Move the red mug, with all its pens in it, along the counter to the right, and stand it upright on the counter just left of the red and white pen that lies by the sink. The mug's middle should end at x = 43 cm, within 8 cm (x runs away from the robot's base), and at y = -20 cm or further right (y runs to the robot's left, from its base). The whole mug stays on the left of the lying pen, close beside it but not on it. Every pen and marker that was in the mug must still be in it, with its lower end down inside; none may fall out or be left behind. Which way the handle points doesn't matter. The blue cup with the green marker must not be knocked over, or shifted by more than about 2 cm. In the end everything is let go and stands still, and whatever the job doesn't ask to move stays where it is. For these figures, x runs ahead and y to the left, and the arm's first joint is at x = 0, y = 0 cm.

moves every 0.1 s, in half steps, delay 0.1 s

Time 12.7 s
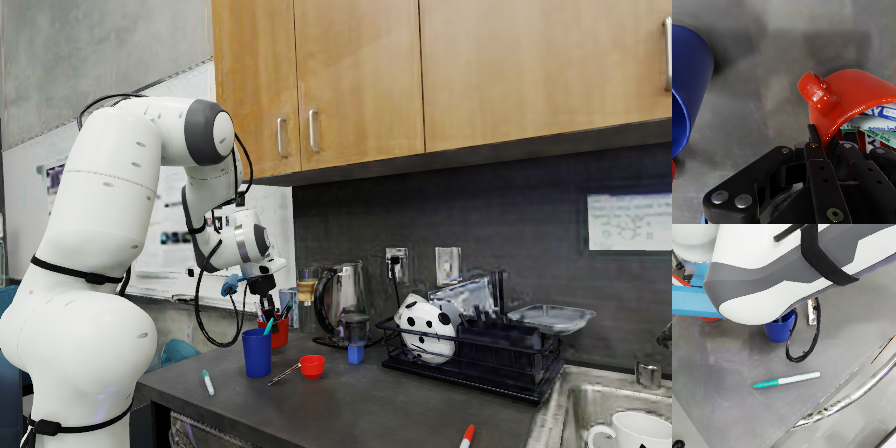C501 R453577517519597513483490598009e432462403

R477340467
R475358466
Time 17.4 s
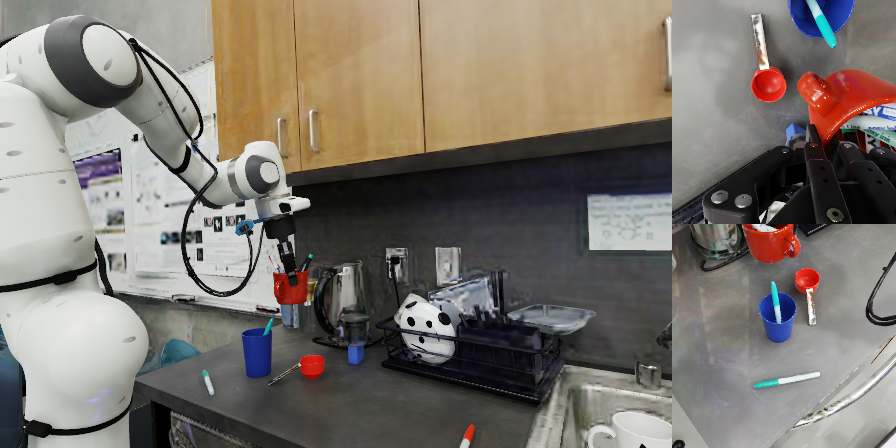C501 R473541484517598510482493598009e413452371

R556504430507500497491
R546504444507500497491
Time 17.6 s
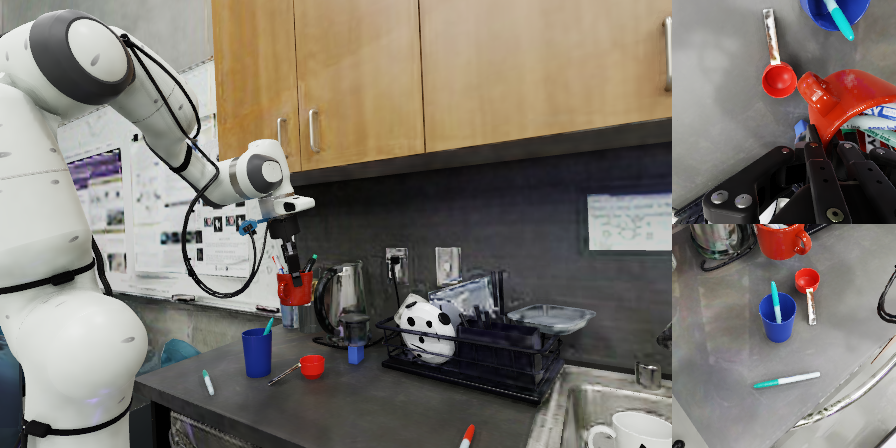C501 R476541479517598510482493598009e411452369

R548506441507500497491
R550510440507500497491
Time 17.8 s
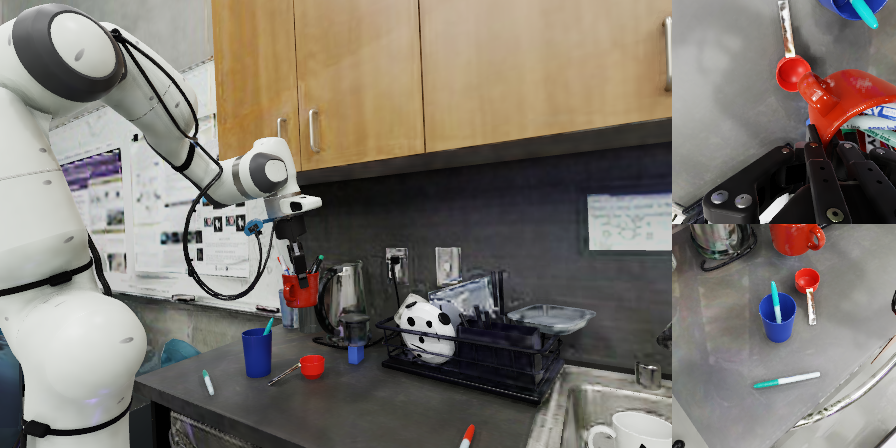C501 R480541474517598510482493598009e410452366

R558512431505500496491
R548510446505500496491
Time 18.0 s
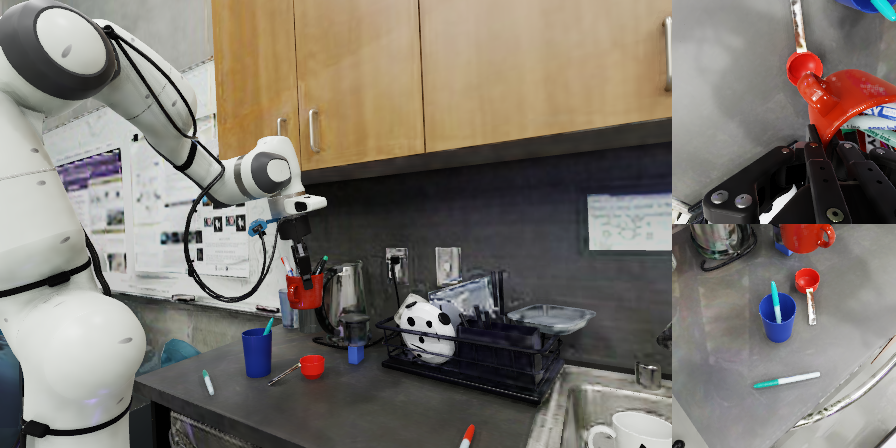C501 R483541470517598511482493598009e409452365

R549512444505500496491
R550516442507500497491
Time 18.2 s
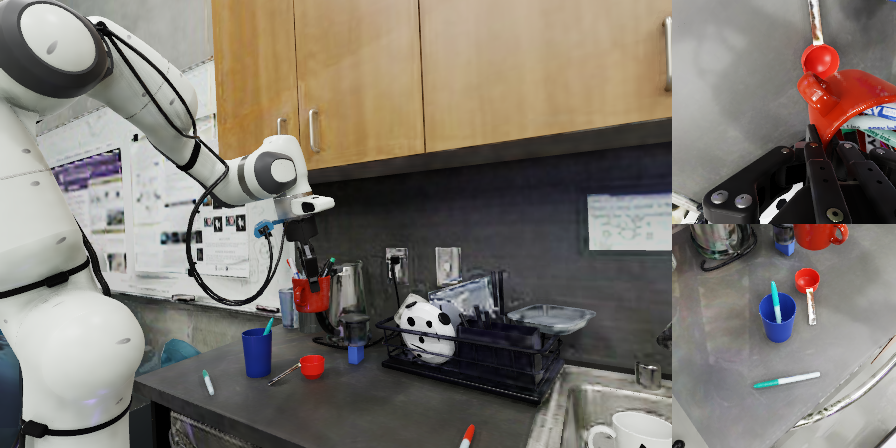C501 R487542465517598510482493598009e409453363

R559518434507500497491
R547516447505500496491
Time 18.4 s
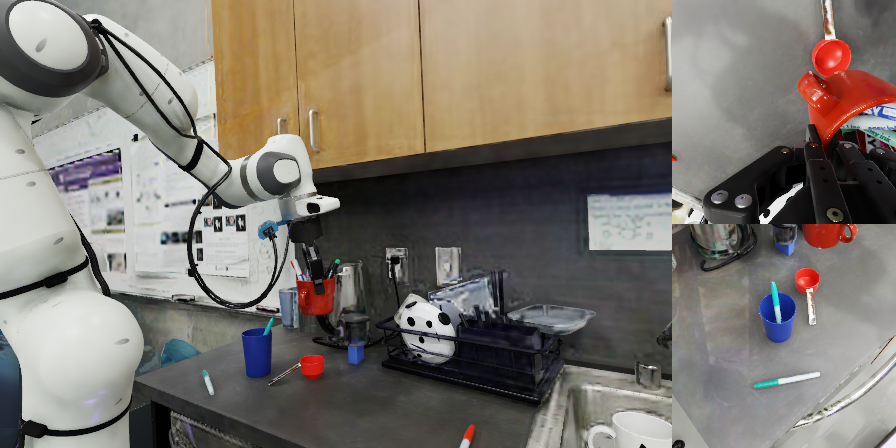C501 R491543460517598511482492598009e408453361

R548518446505500496491
R549522444505500496491
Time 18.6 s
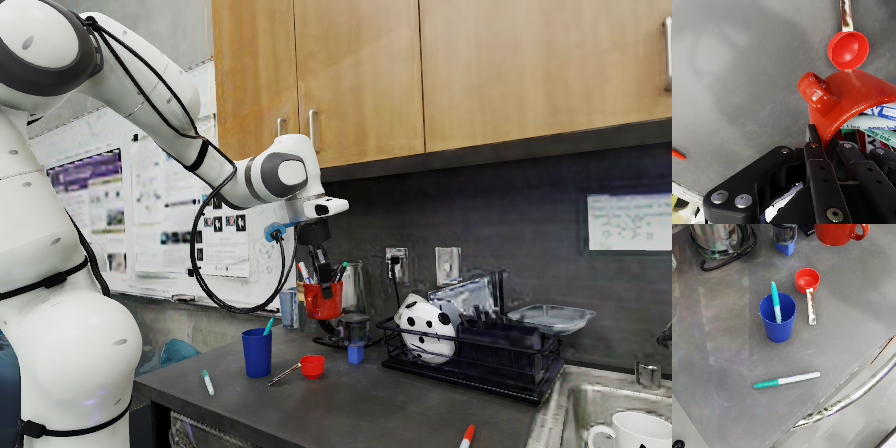C501 R494544456517598511482492598009e408453361

R555526436505500496491
R547522447505500496491
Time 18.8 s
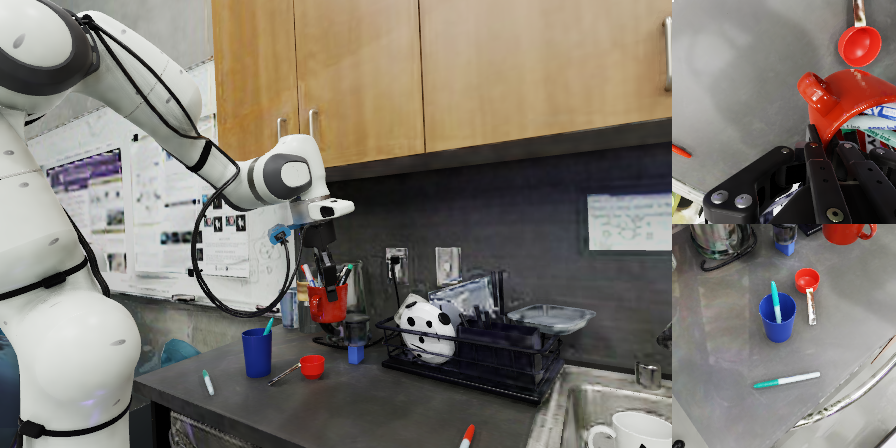C501 R497545452516598511482492598009e408453360

R549524444503500495491
R550524442505498493491
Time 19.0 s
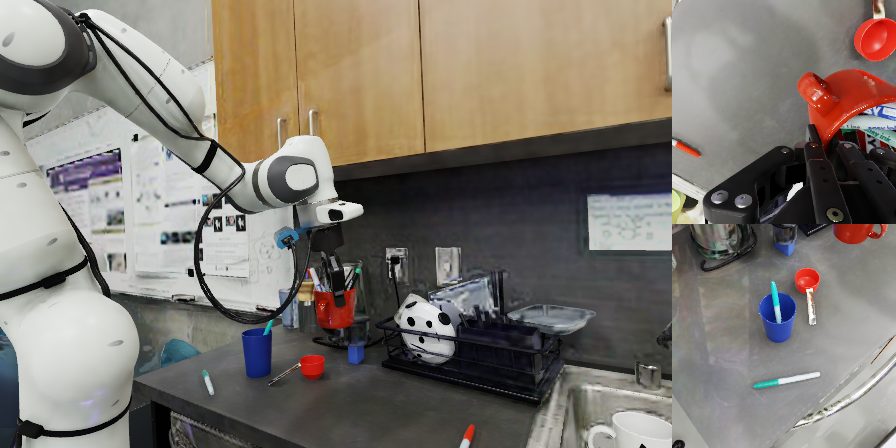C501 R501547447516598511483492598009e408453359

R557528435505498493491
R547522447503500495491
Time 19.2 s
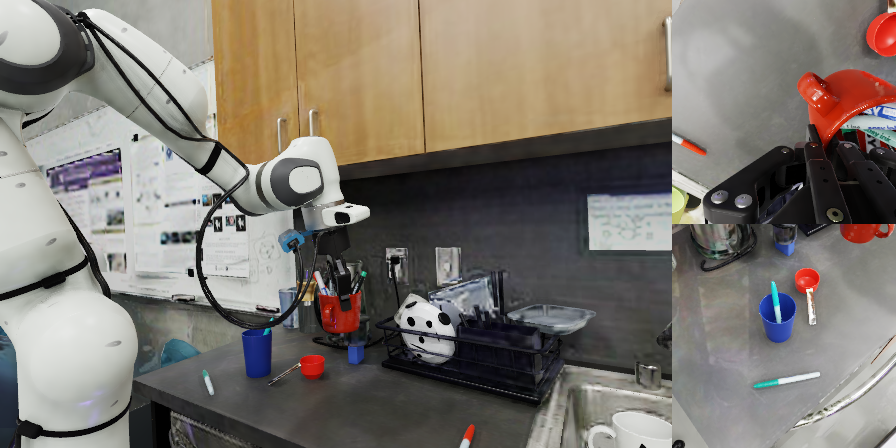C501 R504549444516598512482491598009e408453359

R549524444
R553524442502500494491
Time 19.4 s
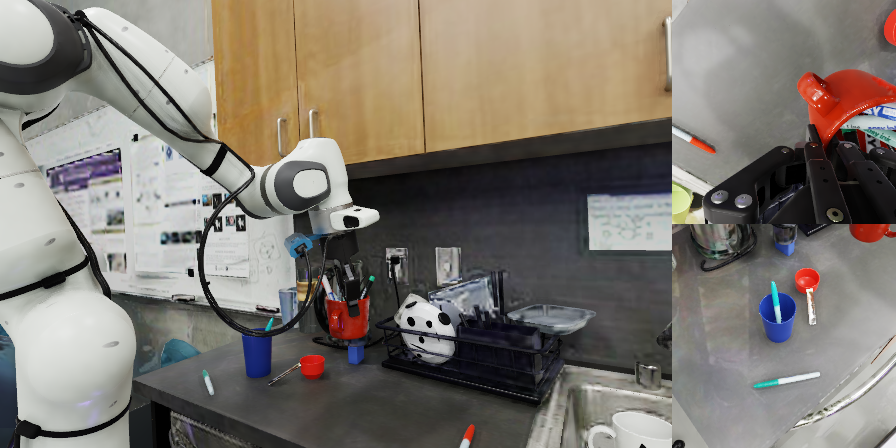C501 R508550439516598512483491598009e409453359

R560530435502498494491
R551526448502498494491
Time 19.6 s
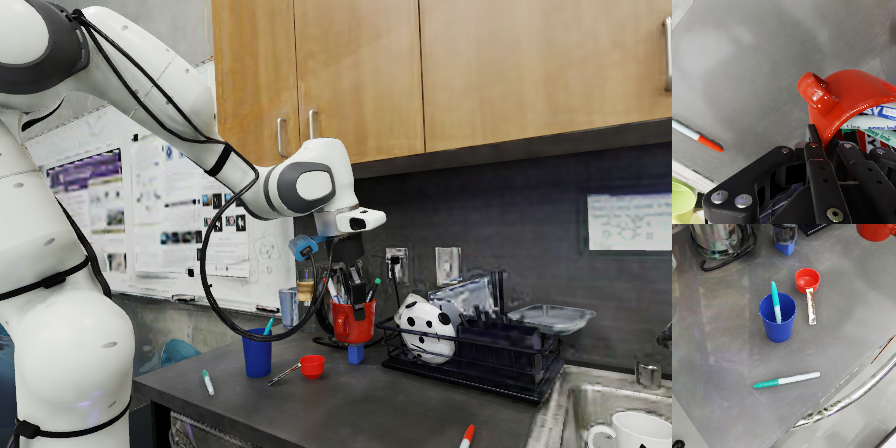C501 R510551435516598513483490598009e409453358

R553530445
R557532442
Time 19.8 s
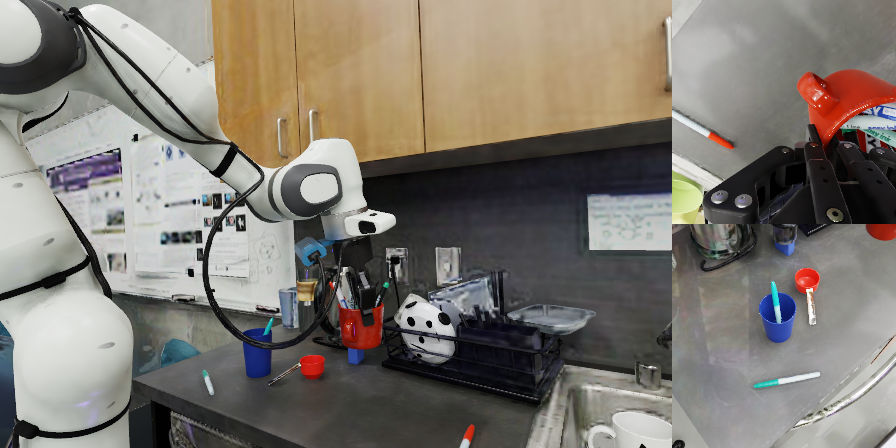C501 R514553430516598513483490598009e409453358

R565536435
R556532449
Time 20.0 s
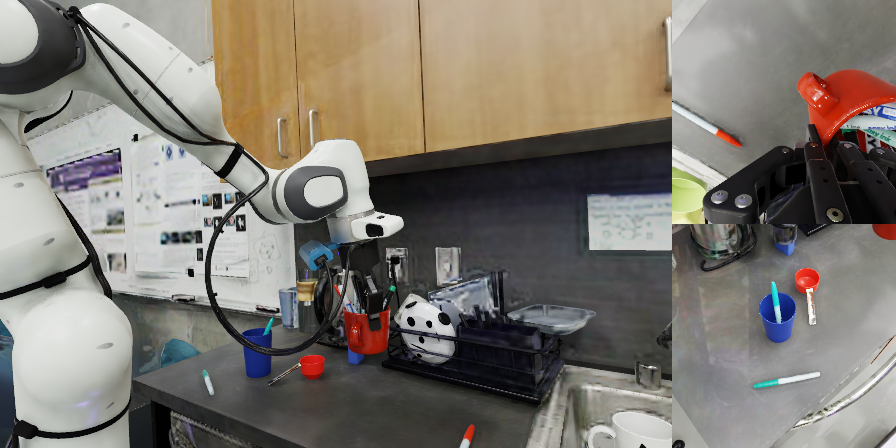C501 R517554426516598514482489598009e410453358

R557536447
R558538445
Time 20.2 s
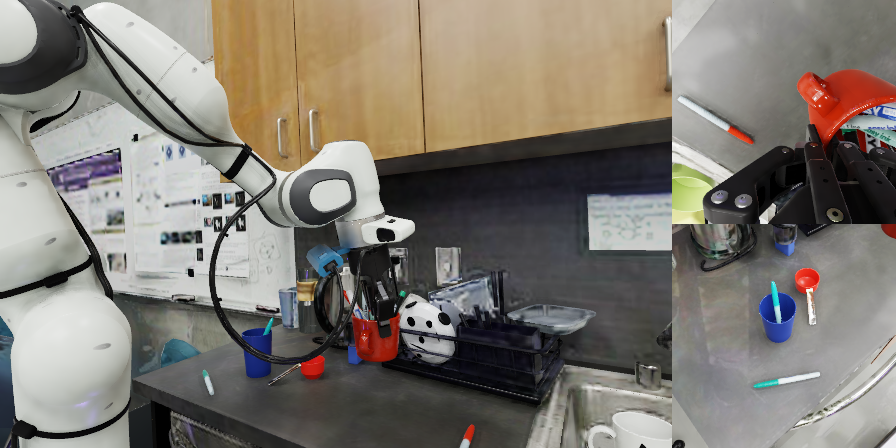C501 R521556421516598514482489598009e412453358

R565542438
R554536450
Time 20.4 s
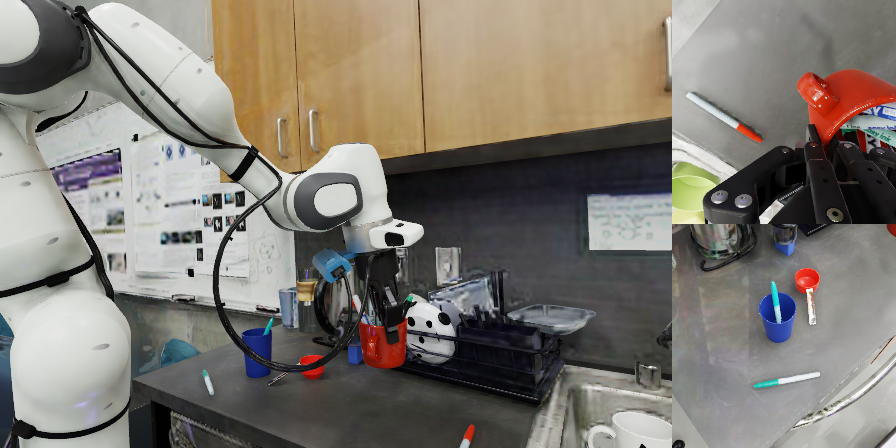C501 R524558417517598514482489598009e414453359

R552548453
R551558458
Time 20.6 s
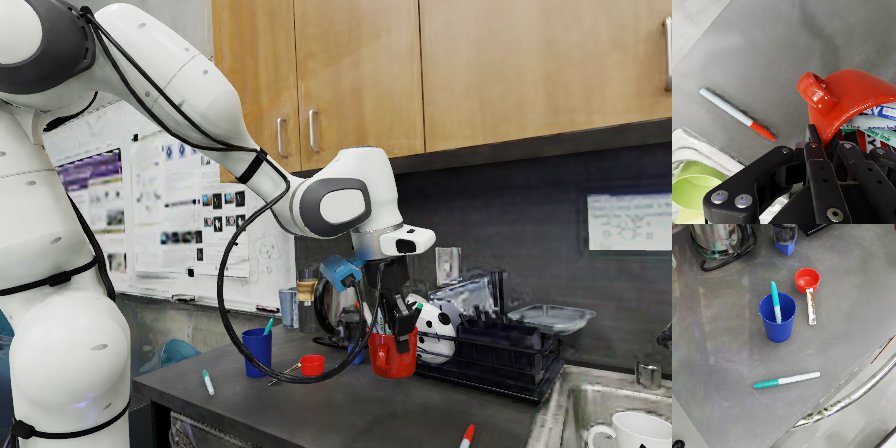C501 R527560412517598514482489598009e416452359

R554570457
R546560466
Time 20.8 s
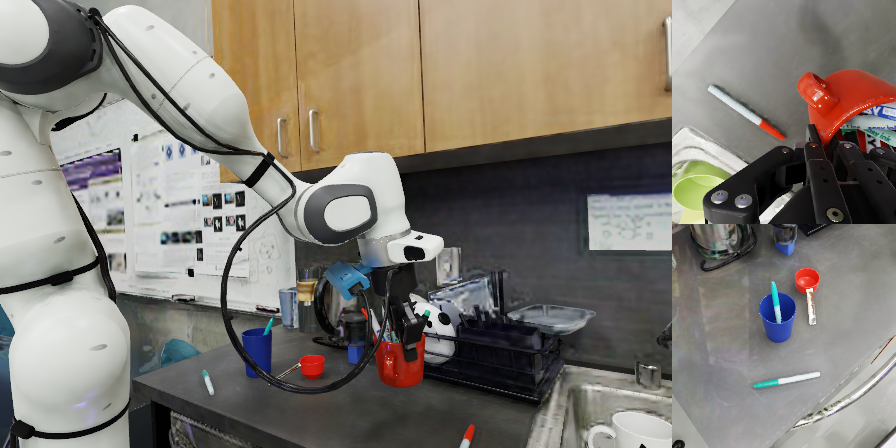C501 R530563409517598514482489598009e418452360

R537564475
R529560483
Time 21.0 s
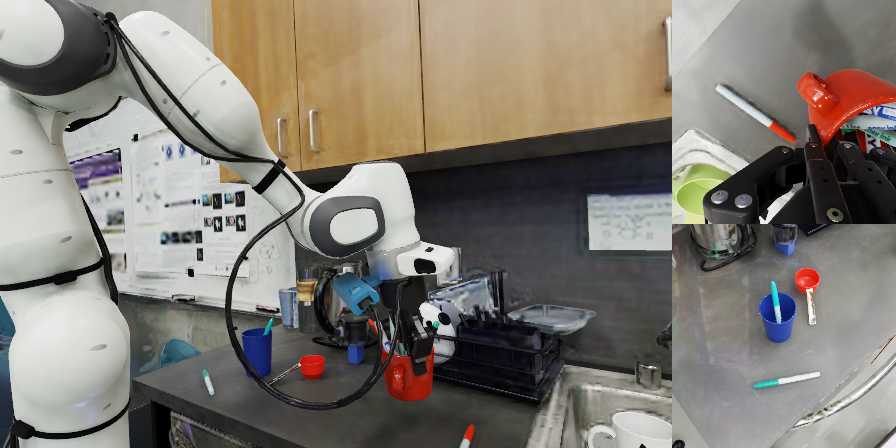C501 R533569406517598514482490598009e422452362

R524558490
R521556490
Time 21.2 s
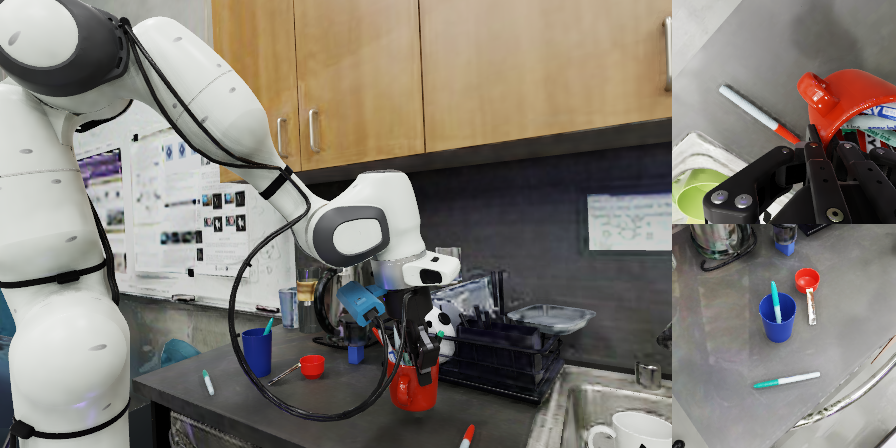C501 R534571405517598514482489598009e425452364

R517550493
R513542495
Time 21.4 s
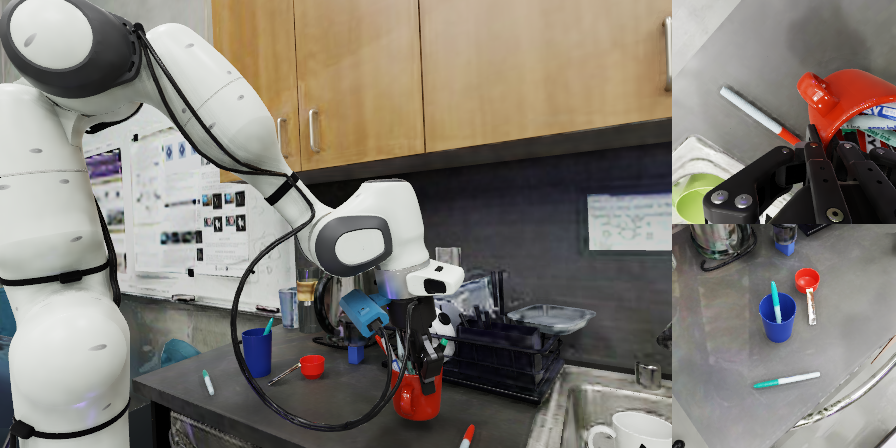C501 R535575404517598514482490598009e427453365

R511536498
R508532499
